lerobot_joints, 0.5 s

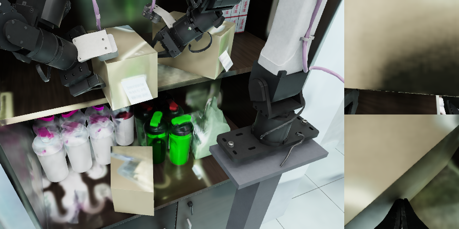R joints 4 88 36 -2 -39 -33, 320 -184 523, 41 65 -64, 79 -61 -11, 0. L joints -48 105 50 16 3 51, 303 -43 519, 47 -61 -63, -82 -3 -58, 85. Camera -287 29 830, 72 -33 -61, -40 -92 3
{"right_j1.pos": 3.8, "right_j2.pos": 87.8, "right_j3.pos": 35.7, "right_j4.pos": -2.3, "right_j5.pos": -38.6, "right_j6.pos": -32.9, "right_grip.pos": 0, "left_j1.pos": -48.0, "left_j2.pos": 104.9, "left_j3.pos": 50.0, "left_j4.pos": 15.6, "left_j5.pos": 3.5, "left_j6.pos": 50.8, "left_grip.pos": 95}

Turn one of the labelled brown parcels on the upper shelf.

{"right_j1.pos": 4.2, "right_j2.pos": 86.5, "right_j3.pos": 35.3, "right_j4.pos": -3.0, "right_j5.pos": -41.0, "right_j6.pos": -33.4, "right_grip.pos": 0, "left_j1.pos": -47.9, "left_j2.pos": 102.9, "left_j3.pos": 50.3, "left_j4.pos": 16.6, "left_j5.pos": 5.2, "left_j6.pos": 50.7, "left_grip.pos": 94}
